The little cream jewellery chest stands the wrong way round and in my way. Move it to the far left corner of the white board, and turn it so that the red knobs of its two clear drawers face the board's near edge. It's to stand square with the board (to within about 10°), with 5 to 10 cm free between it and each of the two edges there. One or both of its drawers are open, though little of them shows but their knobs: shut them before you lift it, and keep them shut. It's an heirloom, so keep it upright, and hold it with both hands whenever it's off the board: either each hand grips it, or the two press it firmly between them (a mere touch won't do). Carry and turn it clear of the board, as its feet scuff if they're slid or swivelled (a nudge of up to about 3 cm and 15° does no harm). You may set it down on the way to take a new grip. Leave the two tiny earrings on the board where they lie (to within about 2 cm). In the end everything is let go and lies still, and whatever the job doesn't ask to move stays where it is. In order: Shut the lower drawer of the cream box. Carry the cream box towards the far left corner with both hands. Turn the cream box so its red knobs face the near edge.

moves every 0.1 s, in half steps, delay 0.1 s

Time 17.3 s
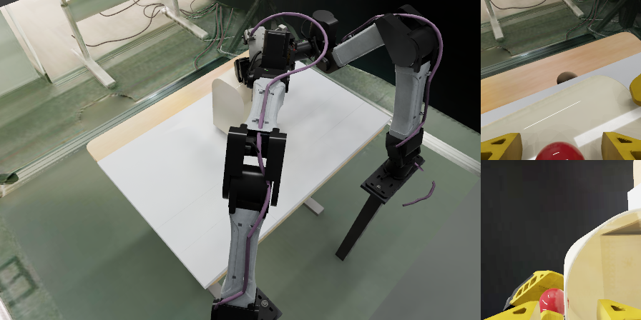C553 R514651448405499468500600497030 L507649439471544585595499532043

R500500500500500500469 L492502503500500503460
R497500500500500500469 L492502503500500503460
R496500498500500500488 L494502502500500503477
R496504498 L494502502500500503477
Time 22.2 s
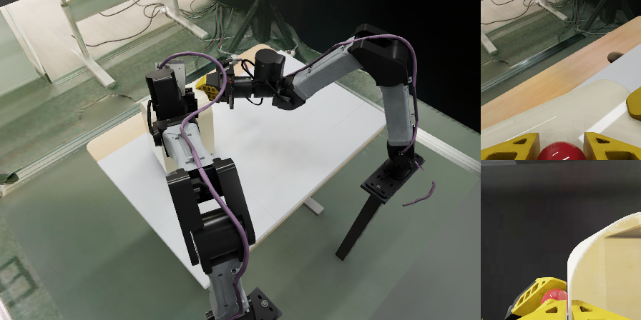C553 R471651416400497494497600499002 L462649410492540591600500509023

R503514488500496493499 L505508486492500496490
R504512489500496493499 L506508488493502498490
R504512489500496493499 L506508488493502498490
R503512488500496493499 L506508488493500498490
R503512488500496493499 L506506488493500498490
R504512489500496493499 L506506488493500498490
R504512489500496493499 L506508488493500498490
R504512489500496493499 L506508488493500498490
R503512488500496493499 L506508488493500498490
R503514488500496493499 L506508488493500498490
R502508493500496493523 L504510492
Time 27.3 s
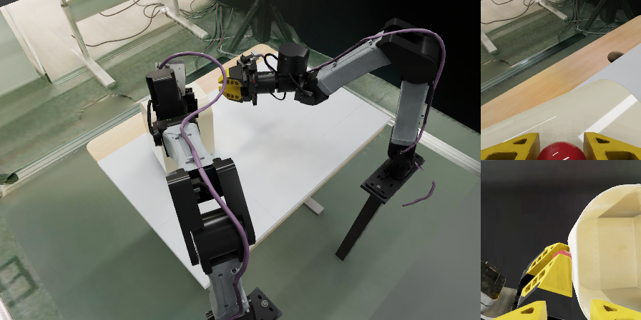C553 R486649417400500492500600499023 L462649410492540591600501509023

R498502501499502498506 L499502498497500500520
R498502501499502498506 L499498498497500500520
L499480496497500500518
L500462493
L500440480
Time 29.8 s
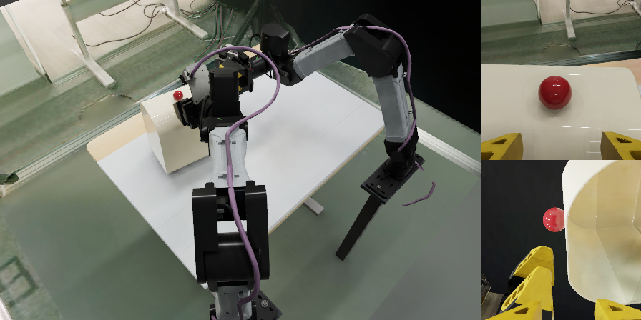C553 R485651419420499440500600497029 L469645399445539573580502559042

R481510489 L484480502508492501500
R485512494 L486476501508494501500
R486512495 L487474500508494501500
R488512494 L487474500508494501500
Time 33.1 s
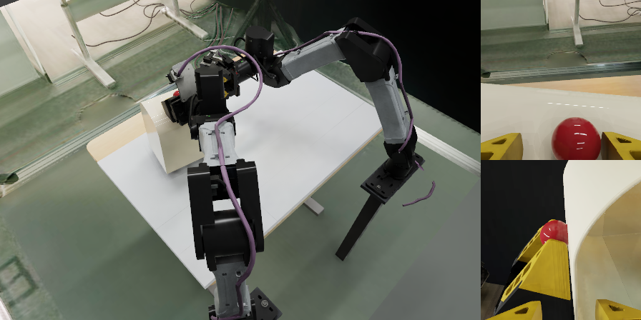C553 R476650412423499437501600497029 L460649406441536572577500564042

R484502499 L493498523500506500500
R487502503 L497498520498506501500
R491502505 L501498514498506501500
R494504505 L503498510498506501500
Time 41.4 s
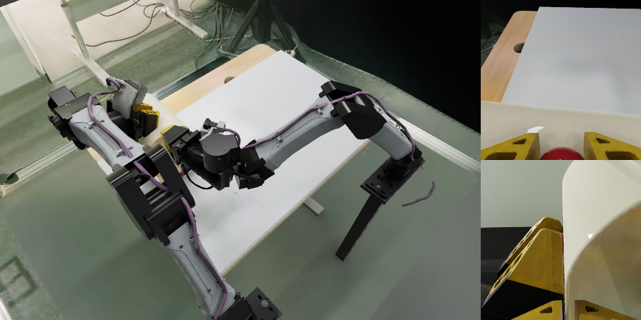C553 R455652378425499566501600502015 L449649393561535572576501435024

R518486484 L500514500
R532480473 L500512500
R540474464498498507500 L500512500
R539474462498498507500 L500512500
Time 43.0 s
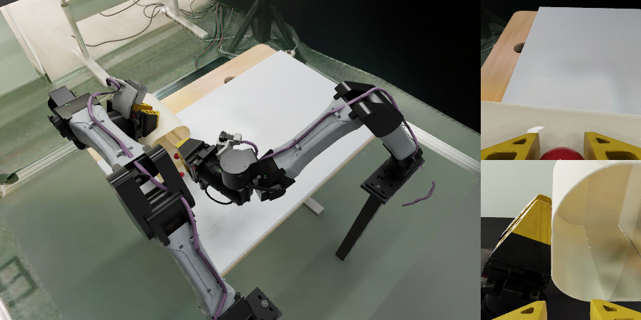C553 R465653368423502564506600504023 L449649393561535572576501435024

R510468500496502511500 L500506500
R510468500496502511500 L500506500
R510466500496502511500 L500506500
R510466500496502511500 L500506500
R510466500496502511500 L500506500
R510466500496502511500 L500506500
R510466500496502511500 L500506500
R510468500497502510500 L500506500
R507478500498502507500 L500506500
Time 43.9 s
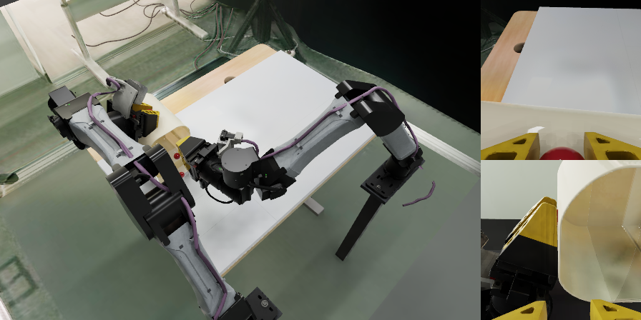C553 R466651369423501564504600503023 L449649393561535572576501435024

R503490500 L500506500
L500506500
L502506499
L502506499
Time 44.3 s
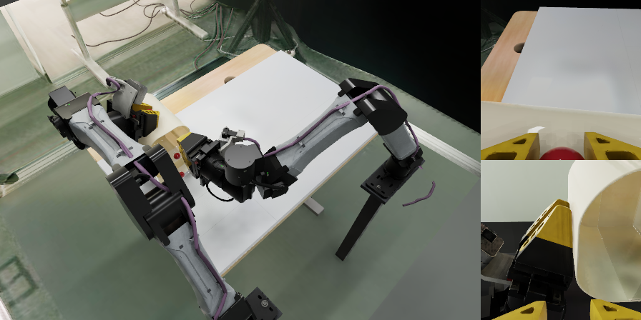C553 R466649369424500565501600502023 L449649393561535572576501435024

L502506499
L502506499
L502506499
L502506499
L502506499
L502506499
L502506499
L502500499500500500520
L500496500498500501520
L496476495498500501518
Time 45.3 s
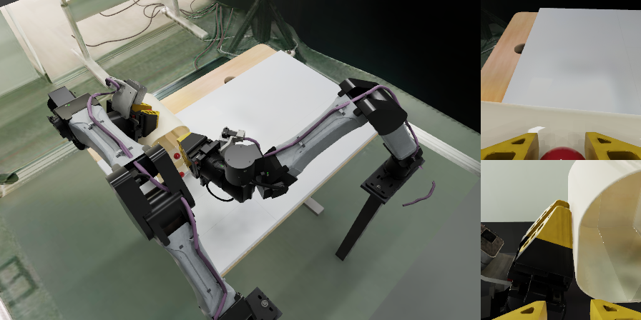C553 R466649369424500565501600502023 L449648393560534572576502435033

L497456487
L494432472494498499500
L490408455496496498500
L486410440499494498500
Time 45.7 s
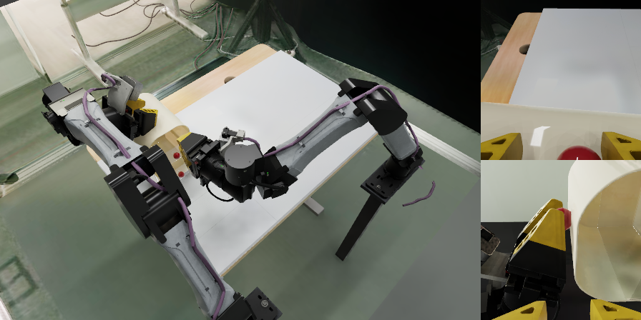C553 R466649369424500565501600502023 L446645393560535572576503436042

L487428434498492497500
L495454438494494492500
L509462455497498492500
L512464463499500496500
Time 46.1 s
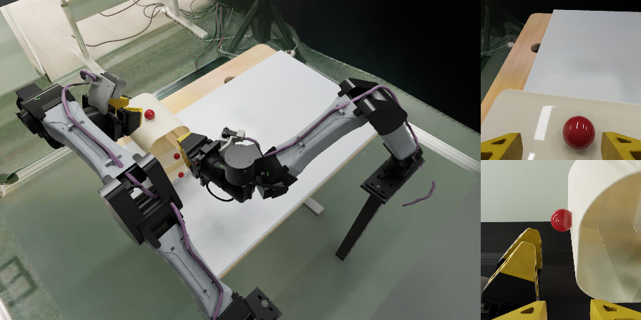C553 R466649369424500565501600502023 L441639386556536575580503440042

L512468466500500497500
L507470467500498497500
L506472468
L508474468500498497500
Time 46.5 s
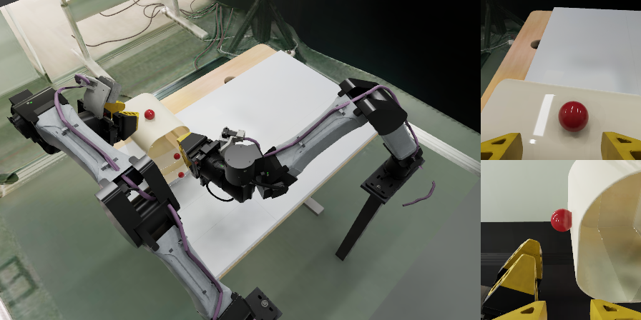C553 R466649369424500565501600502023 L439639383555536575580502441042

L511472469
L512470470503498498500
L514466472
L517462477
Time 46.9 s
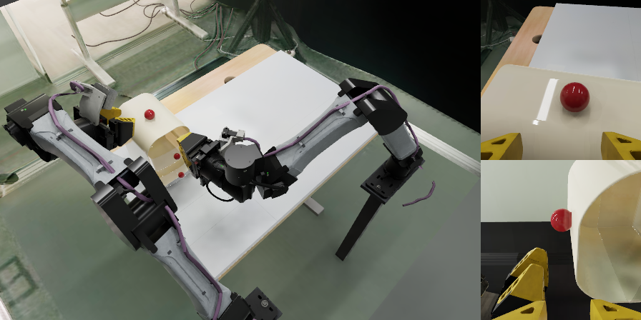C553 R466649369424500565502600502023 L437642381554536576581500442042

L518448481507500502500
L521444484508500504500
L521444484507500502500
L522444486507500502500
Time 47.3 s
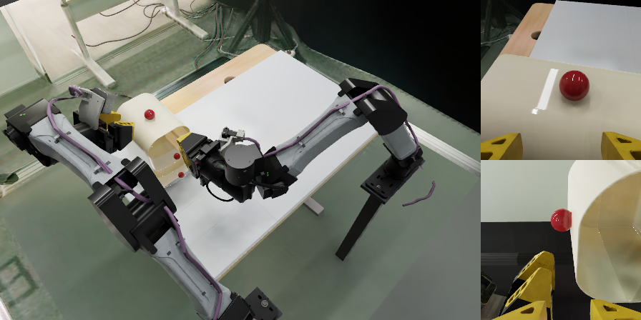C553 R466649369424500565501600502023 L436643380554536576582499442042

L523444484507500502500
L522442483507500502500
L522442483507500502500
L523442484507500502500
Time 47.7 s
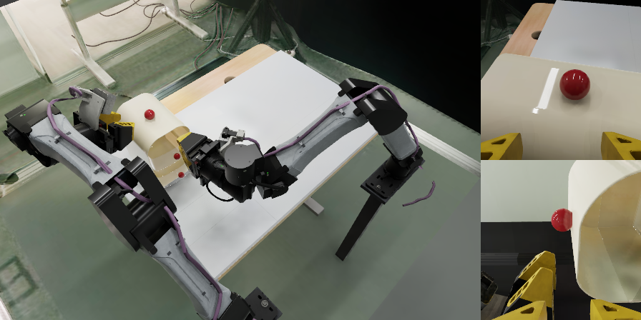C553 R466649369424500565501600502023 L436644380554536576582499442042

L523442484507500502500
L523442484507500502500
L523442484507500502500
L523442484507500502500
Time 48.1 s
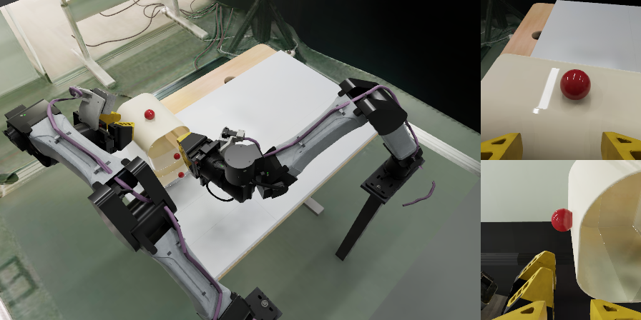C553 R466649369424500565501600502023 L436643380554536576582500442042

L522446486
L517458487
L516464488
L517464489
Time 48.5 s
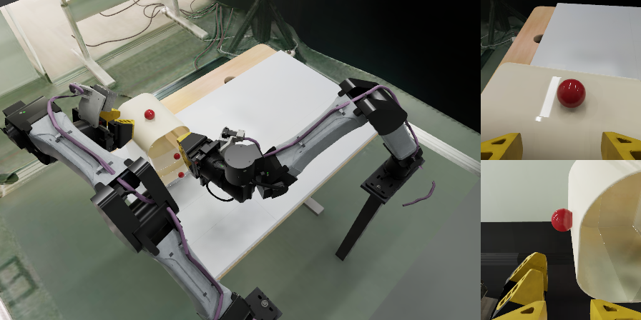C553 R466649369424500565501600502023 L437640379553536577582502442043

L517464489
L516464488
L516464488
L517464489
L517464489
L516464488
L516464488
L517464489
L517464489
L517464489
L516466488
L516464488
L515466491
L513470490
L511472491
L511472491
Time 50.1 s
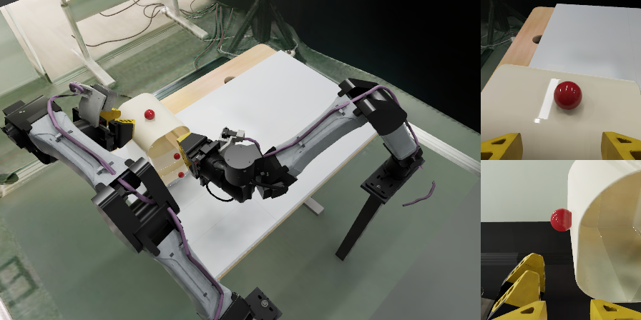C553 R466649369424500565502600502023 L438640379553536576582502442043

L512470493
L512470493
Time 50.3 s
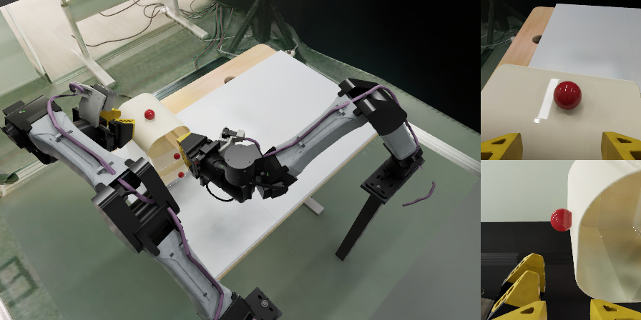C553 R466649369424500565502600502023 L438640379553536576582502442043

done
